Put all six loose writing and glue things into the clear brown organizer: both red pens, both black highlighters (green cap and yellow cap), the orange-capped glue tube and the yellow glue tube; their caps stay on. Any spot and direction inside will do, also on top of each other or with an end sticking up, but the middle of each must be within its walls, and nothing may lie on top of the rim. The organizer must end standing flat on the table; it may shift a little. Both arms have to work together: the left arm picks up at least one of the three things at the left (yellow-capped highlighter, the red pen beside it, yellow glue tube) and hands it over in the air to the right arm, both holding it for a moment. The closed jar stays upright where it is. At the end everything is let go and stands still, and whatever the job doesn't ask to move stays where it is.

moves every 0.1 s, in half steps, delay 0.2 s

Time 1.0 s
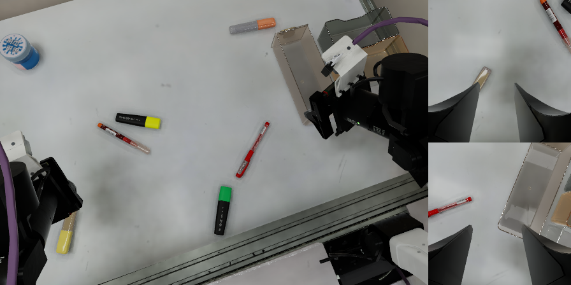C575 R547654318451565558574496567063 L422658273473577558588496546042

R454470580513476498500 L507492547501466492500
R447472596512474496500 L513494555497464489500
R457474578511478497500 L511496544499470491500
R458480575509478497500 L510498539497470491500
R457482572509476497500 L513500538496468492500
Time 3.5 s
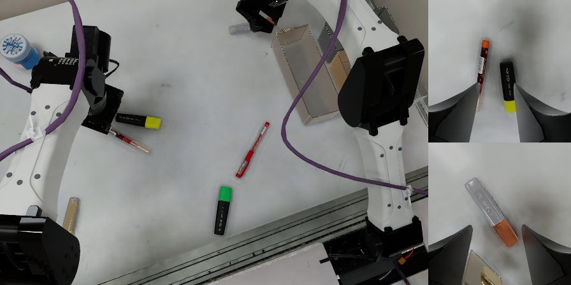C575 R522677380451583526533490594063 L437675312469594514528495596042

R482486479495492503500 L520500496488486492500
R480482483498492506500 L520500496490488492500
R479480487500492506500 L518502498489488494500
R479480489500494506500 L518504498489488494500
R479480489500494506500 L518504498489490494500
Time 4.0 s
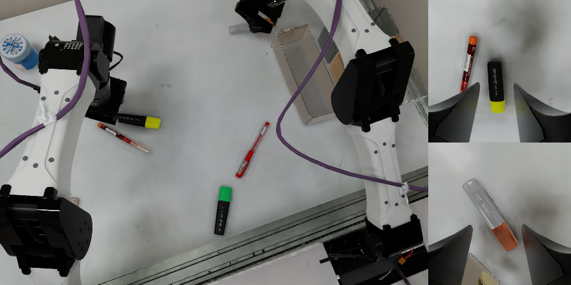C575 R522679380451584523532492595063 L439677316472596508519497598042

R479480489500494506500 L516502491489492496500
R479480489500494506500 L514498484491496497500
R479480489500494506500 L511496479490498499500
R480482489501494504500 L511494480492498497500
R486482491 L510494482492498497500
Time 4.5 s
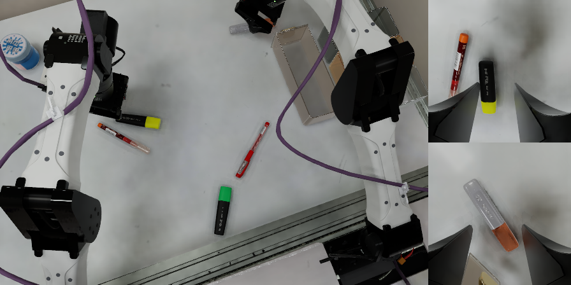C575 R521679380451584523531493595063 L440678318474596505515499599042

R493482496 L509494486494498498500
R501482498 L509492486
R502482501 L508492488
R502484501 L508492488
R502482501 L508494490
